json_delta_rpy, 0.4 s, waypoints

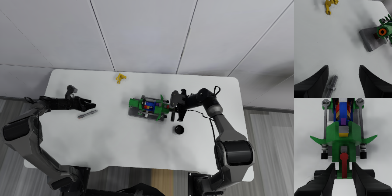R 354 -157 122, 7 51 -86, 99 -13 0, 29. L 370 285 79, 28 -74 -62, -53 -65 54, 57. Camera 58 -45 958, 38 3 -92, 5 -100 -1

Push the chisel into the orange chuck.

{"right": {"rotation": {"roll": 0.0, "pitch": 0.1, "yaw": 0.0}, "grip": 0.30}, "left": {"position": {"x": -28.5, "y": 27.7, "z": -9.3}, "rotation": {"roll": 23.4, "pitch": -3.6, "yaw": -17.2}, "grip": 0.40}}
